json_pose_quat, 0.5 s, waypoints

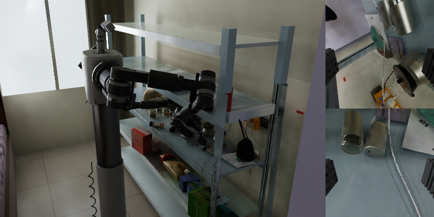R 528 -285 88, 72 14 -68, 32 -93 15, 80. L 594 -112 130, 34 -83 -43, 23 52 -82, 80. Camera -287 -1655 904, 35 87 -34, 93 -37 0
{"right": {"position": [0.528, -0.285, 0.088], "rotation": [0.004, 0.898, 0.182, 0.401], "gripper": 0.080}, "left": {"position": [0.594, -0.112, 0.130], "rotation": [0.212, 0.014, 0.846, -0.489], "gripper": 0.080}}

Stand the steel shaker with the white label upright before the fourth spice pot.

{"right": {"position": [0.560, -0.220, 0.087], "rotation": [-0.078, 0.872, 0.157, 0.458]}}
